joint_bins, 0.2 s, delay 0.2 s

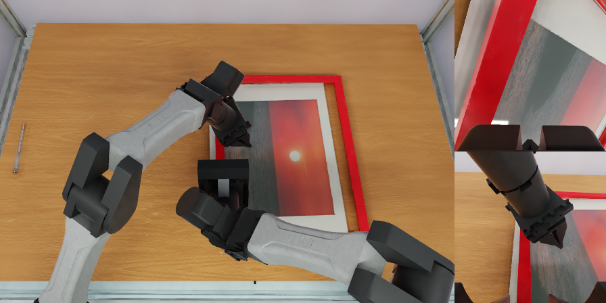R joints 63 104 58 -3 51 41, 287 0 58, 88 1 -48, 2 -100 2, 49. L joints -34 137 112 -42 14 -62, 393 -58 30, 17 -41 -89, 39 -81 45, 0. Camera 18 5 843, 40 -1 -92, 0 -100 2

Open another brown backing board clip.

118 108 110 135 121 118 173 128 128 128 128 128 128 0
